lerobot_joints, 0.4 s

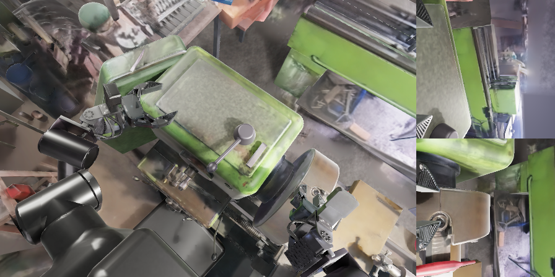R joints 53 -119 -50 -134 -134 10 -54, 477 -164 85, 63 9 -77, 14 -99 0, 38. L joints 22 7 51 -160 26 62 -40, 372 341 134, 93 -25 -28, -26 -97 0, 103. Camera 220 16 794, 20 22 -96, 73 -68 0
{"right_j1.pos": 52.5, "right_j2.pos": -119.1, "right_j3.pos": -49.8, "right_j4.pos": -133.5, "right_j5.pos": -134.0, "right_j6.pos": 9.8, "right_j7.pos": -54.5, "right_grip.pos": 37, "left_j1.pos": 22.2, "left_j2.pos": 7.2, "left_j3.pos": 51.4, "left_j4.pos": -160.2, "left_j5.pos": 26.1, "left_j6.pos": 61.8, "left_j7.pos": -40.4, "left_grip.pos": 100}

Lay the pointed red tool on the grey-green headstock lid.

{"right_j1.pos": 45.7, "right_j2.pos": -103.2, "right_j3.pos": -46.3, "right_j4.pos": -129.6, "right_j5.pos": -127.1, "right_j6.pos": 25.8, "right_j7.pos": -46.9, "right_grip.pos": 37, "left_j1.pos": 22.2, "left_j2.pos": 7.2, "left_j3.pos": 51.4, "left_j4.pos": -160.2, "left_j5.pos": 26.1, "left_j6.pos": 61.8, "left_j7.pos": -40.4, "left_grip.pos": 100}
